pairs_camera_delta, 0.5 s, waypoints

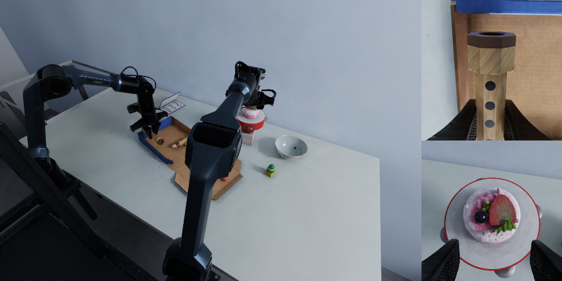R 147 -134 790, 22 17 96, 94 24 -25, 56. L -251 -27 907, -5 75 65, 71 -43 56, 20. Camera 657, 0 -74 -67

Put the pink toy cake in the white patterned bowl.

R: position x=+4 y=+4 z=+27 rotation rx=-0.3 ry=+0.0 rz=-0.6 grip=+39 | L: position x=+0 y=+32 z=+27 rotation rx=-2.8 ry=-2.2 rz=+3.1 grip=-13
